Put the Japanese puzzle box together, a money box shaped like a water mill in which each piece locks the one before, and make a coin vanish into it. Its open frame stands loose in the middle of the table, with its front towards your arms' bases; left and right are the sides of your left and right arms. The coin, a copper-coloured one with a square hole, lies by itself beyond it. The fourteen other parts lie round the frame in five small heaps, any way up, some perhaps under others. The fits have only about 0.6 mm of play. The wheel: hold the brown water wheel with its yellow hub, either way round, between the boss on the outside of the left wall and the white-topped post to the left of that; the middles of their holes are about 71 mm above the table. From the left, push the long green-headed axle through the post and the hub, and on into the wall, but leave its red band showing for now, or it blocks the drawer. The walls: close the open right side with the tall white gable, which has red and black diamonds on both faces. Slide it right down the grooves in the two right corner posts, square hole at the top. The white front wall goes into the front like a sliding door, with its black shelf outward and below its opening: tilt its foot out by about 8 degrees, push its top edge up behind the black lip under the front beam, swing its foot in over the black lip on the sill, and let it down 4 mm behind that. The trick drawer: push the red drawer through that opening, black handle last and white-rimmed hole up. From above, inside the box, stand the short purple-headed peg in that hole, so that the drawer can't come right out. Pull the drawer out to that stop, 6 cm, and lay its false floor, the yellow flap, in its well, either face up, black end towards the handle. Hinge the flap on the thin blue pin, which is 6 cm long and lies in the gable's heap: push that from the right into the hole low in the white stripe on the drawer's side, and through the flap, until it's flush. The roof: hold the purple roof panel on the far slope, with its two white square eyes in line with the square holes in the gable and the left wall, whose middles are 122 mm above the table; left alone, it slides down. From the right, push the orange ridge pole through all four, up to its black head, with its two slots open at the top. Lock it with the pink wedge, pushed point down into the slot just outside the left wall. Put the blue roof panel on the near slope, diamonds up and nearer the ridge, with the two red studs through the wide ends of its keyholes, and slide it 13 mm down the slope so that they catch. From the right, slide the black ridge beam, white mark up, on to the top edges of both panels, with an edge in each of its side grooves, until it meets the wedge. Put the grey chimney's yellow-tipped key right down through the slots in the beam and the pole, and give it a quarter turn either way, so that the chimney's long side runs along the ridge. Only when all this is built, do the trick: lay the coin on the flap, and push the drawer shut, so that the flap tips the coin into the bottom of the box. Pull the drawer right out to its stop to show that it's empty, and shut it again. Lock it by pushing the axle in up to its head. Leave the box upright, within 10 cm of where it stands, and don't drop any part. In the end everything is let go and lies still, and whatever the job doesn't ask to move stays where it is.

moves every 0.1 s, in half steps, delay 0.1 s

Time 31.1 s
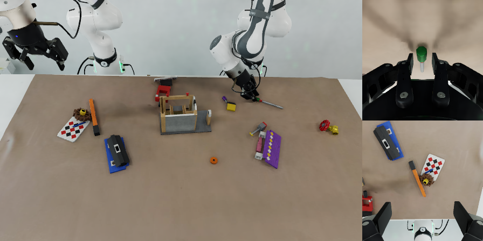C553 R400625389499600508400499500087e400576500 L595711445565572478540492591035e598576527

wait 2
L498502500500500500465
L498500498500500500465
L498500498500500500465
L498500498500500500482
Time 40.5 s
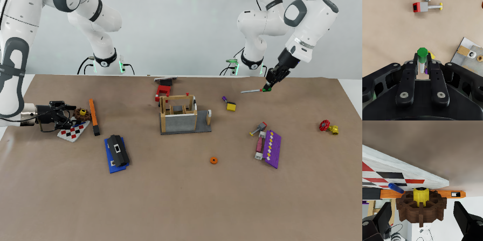C553 R393708412576551540453501588087e386597463 L591675425464591482425460447017e612582552

L507512466532454524490
L507512466534454525490
L509514466536456525490
L509516466536456525490
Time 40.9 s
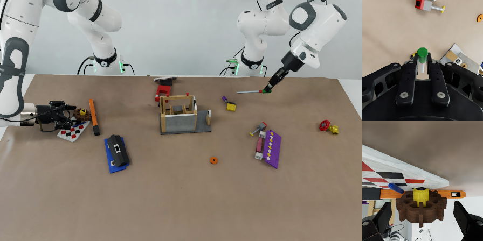C553 R393708412576551540453501588087e386597463 L591675423454588484444458428017e612580547

L511518466538456523490
L511518466538456523490
L510520468540458523490
L510520468540458523490
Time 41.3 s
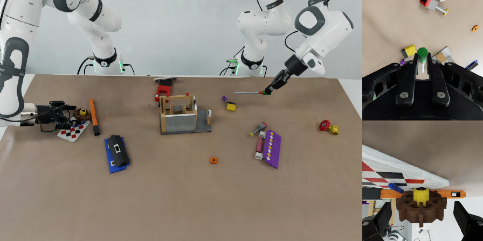C553 R393708412576551540453501588087e386597463 L591676421446583486466463413017e612578541

L510522468542460523490
L510522468544460523490
L510524468546462523490
L512526468546462521490
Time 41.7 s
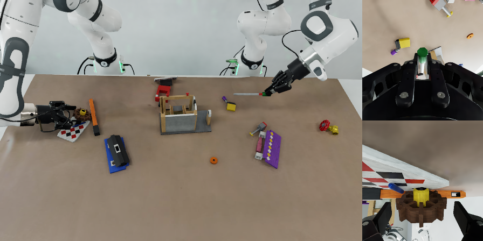C553 R393708412576551540453501588087e386597463 L590676420437577488488475404017e612577535

L512528468546464521490
L512528468548464521490
L512526472538474515490
L514524476526484506490
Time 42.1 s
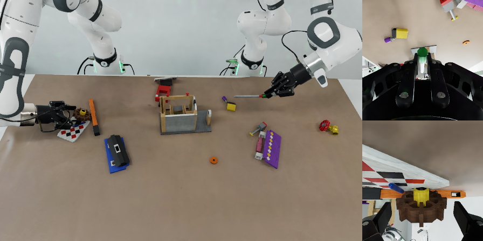C553 R393708412576551540453501588087e386597463 L590678418430571491505492400017e612576529

L512522480518490500490
L510518482514494500490
L510516484512494500490
L510516484512496500490
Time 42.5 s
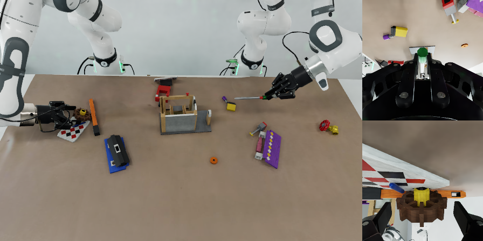C553 R393708412576551540453501588087e386597463 L590678417429570491507495400017e612576526

L510516486510496498490
L506516490508498498490
L504512494
L500506498
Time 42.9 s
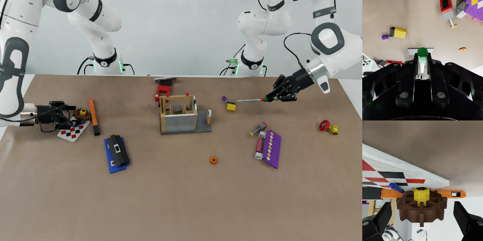C553 R393708412576551540453501588087e386597463 L592680415430571493510499400017e611576522

hold
L498496504
L496494504
L496494504
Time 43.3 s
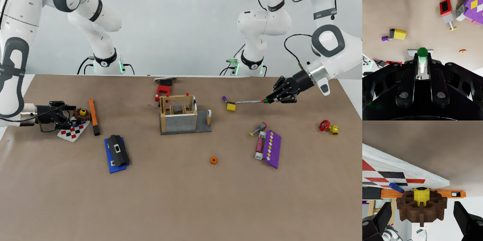C553 R393708412576551540453501588087e386597463 L592681415430571494509500400017e611576520

L496494504
L496496504
L498496504
L500494504
L500496504
L500496504
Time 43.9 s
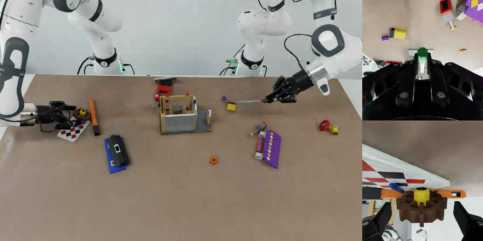C553 R393708412576551540452501588087e386597463 L592680415430571493509500400017e611576521

L500500506
L500502506
L500506506
L500506506
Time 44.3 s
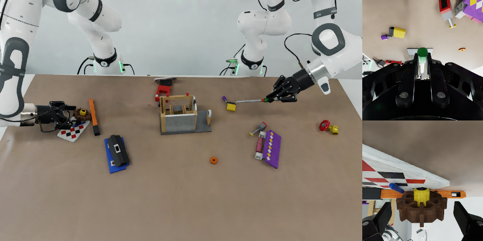C553 R393708412576551540452501588087e386597463 L592680415430571493509499400017e611576521

L500504504
L502502502
L502502502
hold
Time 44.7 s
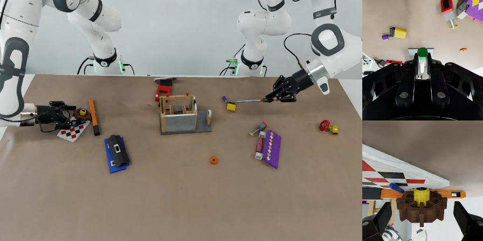C553 R393708412576551540452501588087e386597463 L591680415429571493509500400017e611576522

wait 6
R504500502
R510502502
R510502502
R508502502
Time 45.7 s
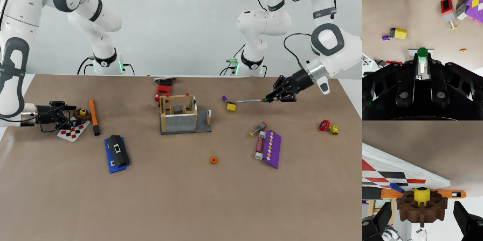C553 R394708412576551541452501588087e386597463 L592680415430571493509500400017e611576522

R504502504
R502502504
R502502502
R502502502
R502502502
R502502502
R502502502
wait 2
R506504502
R510504504
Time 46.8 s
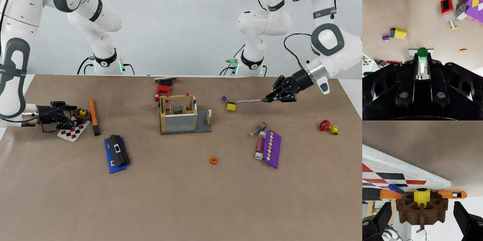C553 R394708413576551541452501588087e387597463 L592680415430571493509500400017e611576522

R510504504
R510500502
R508498498
R508496498
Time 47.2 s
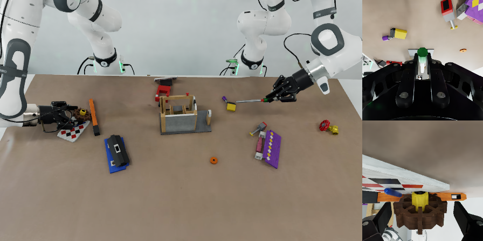C553 R394709414576551541452500588087e387597463 L592680415430571493509500400017e611576522

R508496496
R508496496
R506496498
R506494498
R504494498
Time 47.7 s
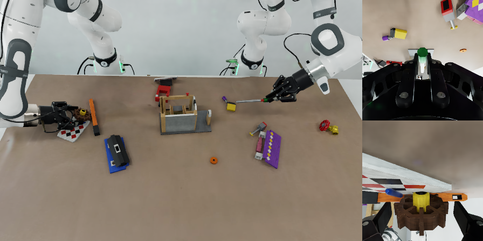C553 R395709413575551541452500588087e387597463 L592680415430571493509500400017e611576522

R502494498
R502494498
R502496500
R502496500
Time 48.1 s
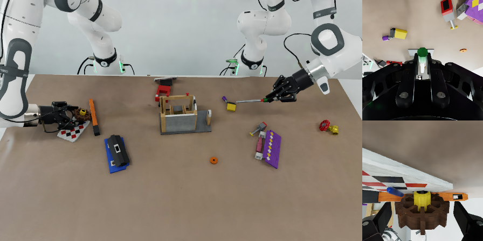C553 R395709413575551541452501588087e387597463 L592680415430571493509500400017e611576522

hold
hold
hold
hold
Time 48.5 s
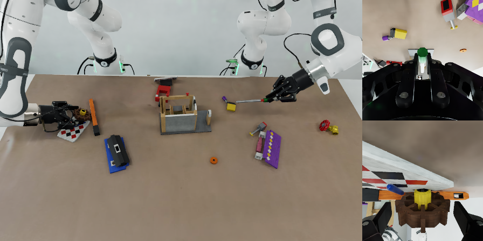C553 R395709413576551540452501588087e387596464 L592680415430571493509500400017e611576522

R502504502
R506506504
R510510506
R514510508
R512508506
R510504504
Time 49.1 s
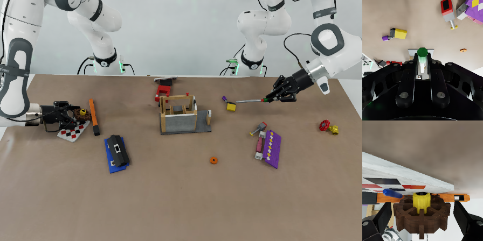C553 R397710414576551540453501588087e387596464 L592680415430571493509499400017e611576522

R506500500
hold
R502498498498500498460
R502500500498500498460
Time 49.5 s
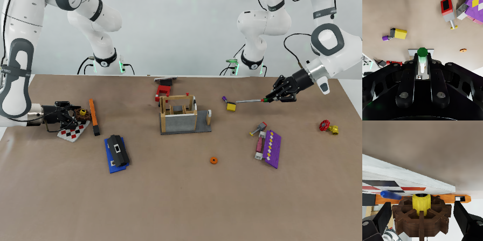C553 R397710414576551540453501588087e388596464 L592680415430571493509499400017e611576522

R502500500498500500460
R500500500498500500460
R500500500500500500460
R500500500500498500460
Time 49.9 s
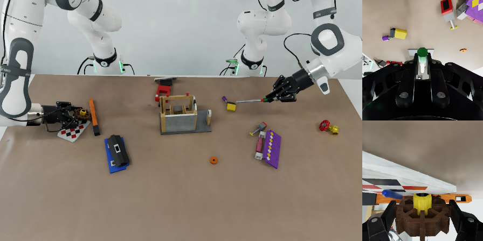C553 R397710414576551540453501588076e388596464 L592680415430571493509499400017e611576522

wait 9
R500488500
R500476500
R500452500498500500490
R500428502
R502420502486498508490
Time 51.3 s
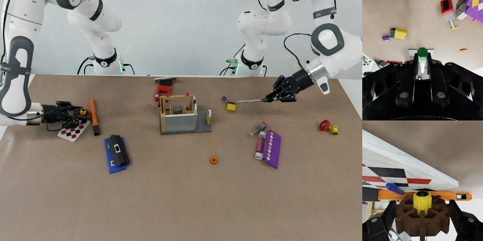C553 R398707413576551539452504588076e388593467 L592680415430571493509499400017e611576522

R502420506474496518490
R508430510464494523490
R514440516458494527490
R520446520456490527490
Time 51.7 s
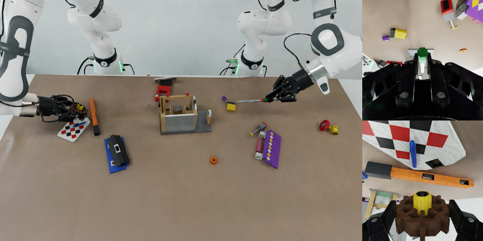C553 R399696411570564532449513585076e391586478 L592680415430571493509499400017e611576522

R522452524454488527490
R524454522456484529490
R526456520456482529490
R530456518458480529490
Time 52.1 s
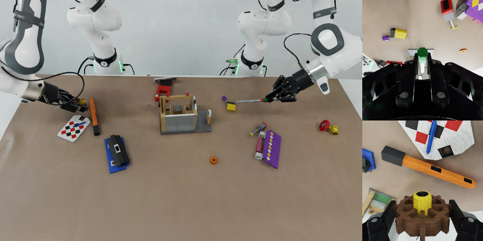C553 R402689411558579521440523576076e394578496 L592680415430571493509499400017e611576522

R534454515458478529490
R538454515462474531490
R540454513464472531490
R546454511468472531490
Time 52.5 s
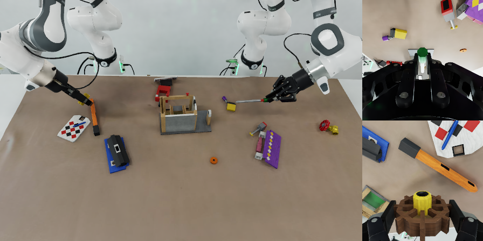C553 R408682411542590511426528561076e396574512 L592680415430571493509499400017e611576522

R550456509470472532490
R554456507474470532490
R560456505476468532490
R566458503480464532490
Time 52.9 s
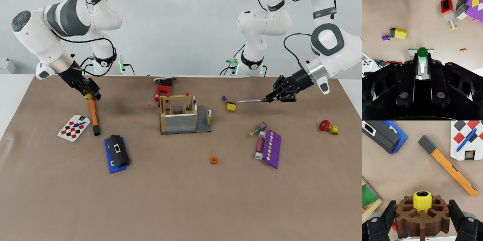C553 R416676411529596504413524544076e397574522 L592680415430571493509499400017e611576522

R570458501482464530490
R574460497486462528490
R578460493490462526490
R556466489494474518490
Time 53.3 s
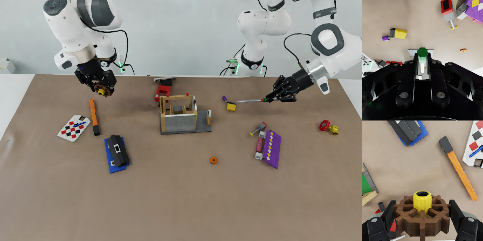C553 R430670412512599499402512518076e399574526 L592680415430571493509499400017e611576522

R558470489496472516490
R560472489500470516490
R554478489502472514490
R566480485504468512490
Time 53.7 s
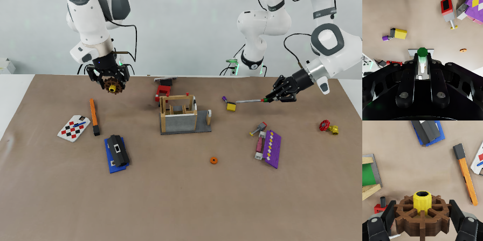C553 R440666413506600496400506502076e400574526 L592680415430571493509499400017e611576522

R566484481506468510490
R564488479508468510490
R544494479508478508490
R536496479506480508490
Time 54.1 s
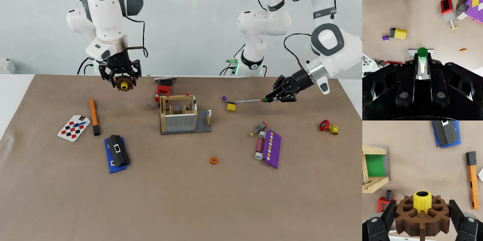C553 R451664413503600497401503487076e401574523 L592680415430571493509499400017e611576522

R530498478506482506490
R530496482506482506490
R528496484506486504490
R524496484504488504490
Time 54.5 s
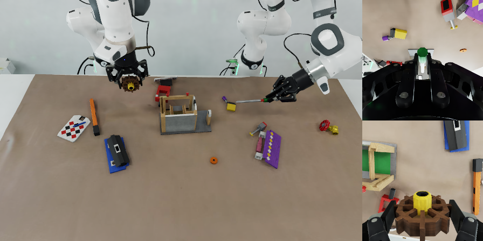C553 R456663412502600498402502478076e403574519 L592680415430571493509499400017e611576522

R518496484504490504490
R516498484504490506490
R516498484504490506490
R518498486506490506490
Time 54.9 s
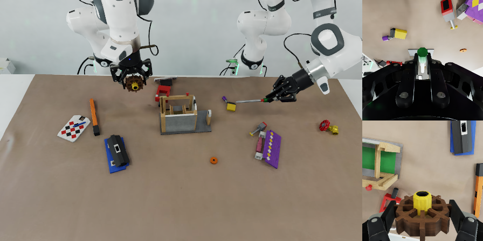C553 R459663412502600497404501473076e404574518 L592680415430571493509499400017e611576522

R512500486506494504490
R506500484506496504490
R500500484504498504490
R498500486
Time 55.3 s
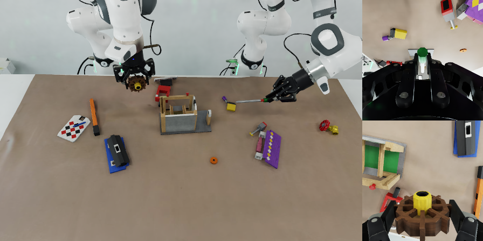C553 R460663412502600498404501471076e404574517 L592680415430571493509499400017e611576522

R498500488
R498500488
R498500488
R500502490
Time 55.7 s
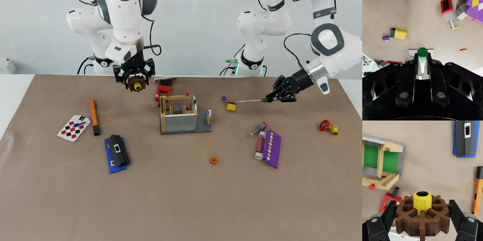C553 R460662411500600499405500470076e405574515 L592680415430571493509499400017e611576522

R500502492
R498500496
hold
R496498502
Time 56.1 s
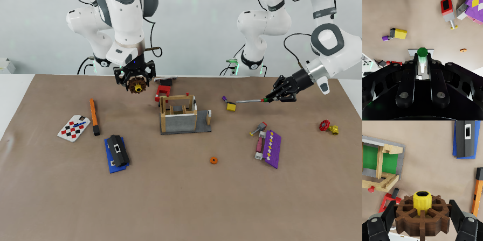C553 R461663410500600500405500470076e405574513 L592680415430571493509499400017e611576522

R496498504
R496498504
R498498504
R498498504
R498498504
R498498504
R498498504
R498498504
R498498504
R498498504
R498500504
R498500504
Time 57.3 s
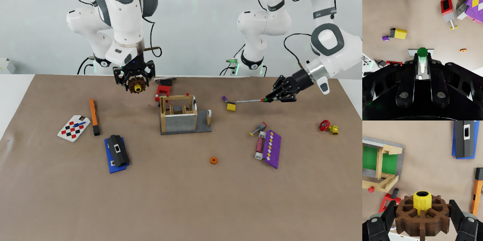C553 R460662409500600500405500470076e405574513 L592680415430571493509499400016e611576522

R498502504
R498504504
R528502502500486500490
R560500501500474498490
R572498497498468498490
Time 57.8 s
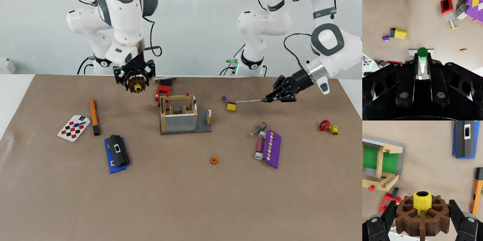C553 R462662411500600500406500467076e405574514 L592680415430571493509499400017e611576522

R588498487496462496490
R600500478494458496490
R592506469496462496490
R601512466494460496490
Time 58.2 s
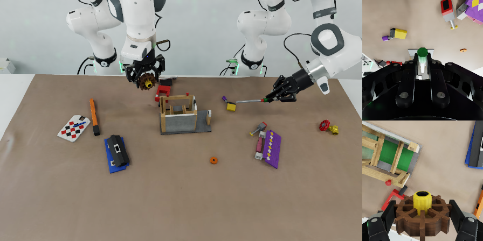C553 R473661413501600497413500450076e406574513 L592680415430571493509499400017e611576522

R607516464492458494490
R593516463492464494490
R597518466488462494490
R601518468482458494490
